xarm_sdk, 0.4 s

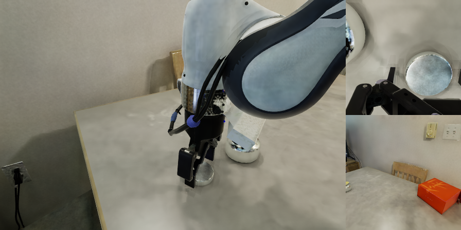R 526 416 10, 0 -1 -100, -47 88 -1, 88. Camera 262 627 353, 76 -41 -51, -48 -88 -1
arm.set_servo_cartesian([526.3, 415.8, 10.0, -179.7, -0.2, -152.1])
arm.set_gripper_position(850)

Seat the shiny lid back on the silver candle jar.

arm.set_servo_cartesian([526.1, 415.5, 9.8, -179.6, -0.1, -152.1])
arm.set_gripper_position(463)
